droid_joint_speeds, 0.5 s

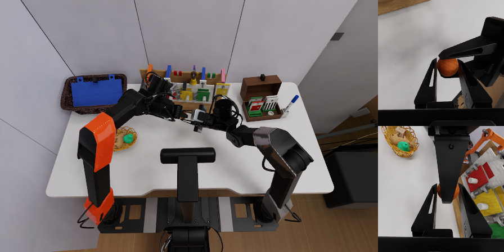R joints 37 105 -53 -36 29 -36, 328 15 172, 38 89 -25, 87 -24 44, 29. L joints -37 111 -104 44 -22 -20, 327 16 173, 19 -65 -74, -45 -73 52, 29. Camera -113 -1 855, 50 -1 -87, -1 -100 0

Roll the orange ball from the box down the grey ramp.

[0.01, 0.00, 0.01, -0.01, -0.02, 0.01, 0.56, 0.00, 0.00, 0.00, 0.00, 0.00, 0.00, 1.00]
